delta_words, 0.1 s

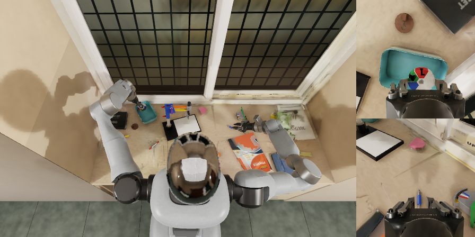R 373 1269 677, -58 70 42, 59 0 81, 25. L -286 1217 811, 19 96 18, -67 -1 74, 60. Camera 1309, -2 86 50, 100 2 0

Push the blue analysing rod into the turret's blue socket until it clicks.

R left 4 down 6 away 1 open 1 L right 0 tipaway 0 close 41
